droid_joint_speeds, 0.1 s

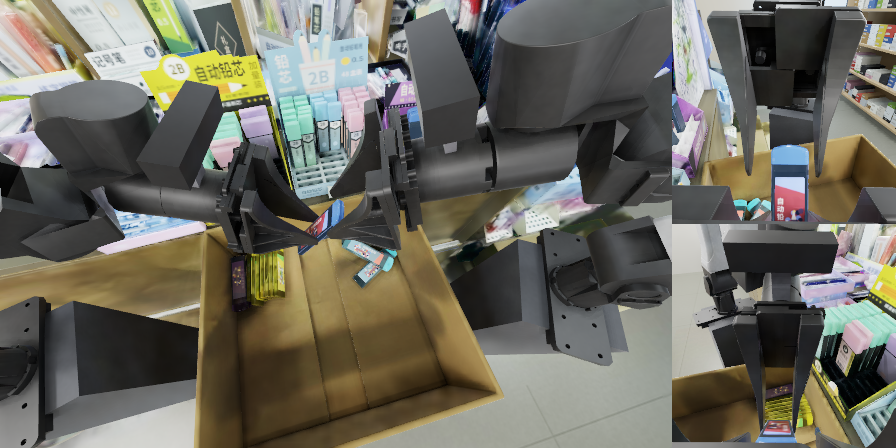R joints 4 67 33 13 -10 -3, 105 -52 275, 17 92 -35, 98 -18 -1, 55. L joints 6 95 37 44 38 7, 107 -15 239, -18 -96 -20, -98 18 3, 27. Camera -42 -28 519, 48 -7 -88, -14 -99 0

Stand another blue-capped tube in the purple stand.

[0.10, 0.00, -0.01, 0.05, 0.11, 0.03, 0.24, -0.02, -0.01, -0.01, 0.00, -0.02, 0.00, 0.77]
